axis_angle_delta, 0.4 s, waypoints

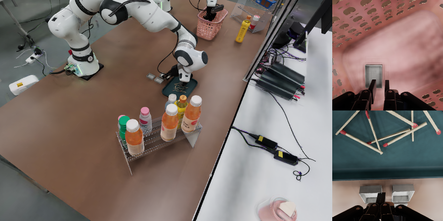R 480 -319 27, -68 3 -73, -5 -100 1, 1. L 500 449 60, 11 2 -99, -45 -89 -7, 18. Camera 888 -1139 884, -24 54 -81, 87 49 6

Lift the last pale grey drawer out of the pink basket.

right position: 1.7 -0.1 2.3; rotation: 0.16 0.99 0.03 0.5; gripper: 1.6
left position: 0.3 0.1 -3.0; rotation: -0.44 0.80 0.41 0.4; gripper: 1.8
